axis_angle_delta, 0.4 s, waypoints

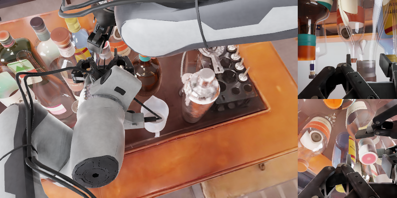R 551 -14 259, 19 23 -95, -77 63 0, 53. L 548 -9 208, 89 -19 -41, 20 98 0, 50. Camera 153 -3 761, 40 -12 -91, -29 -96 0

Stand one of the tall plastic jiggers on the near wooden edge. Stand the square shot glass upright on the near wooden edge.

right position: -1.5 -6.6 1.6; rotation: -0.15 0.17 -0.97 12.4; gripper: 5.4
left position: -2.9 0.6 0.9; rotation: 0.23 0.97 0.09 5.5; gripper: 5.0
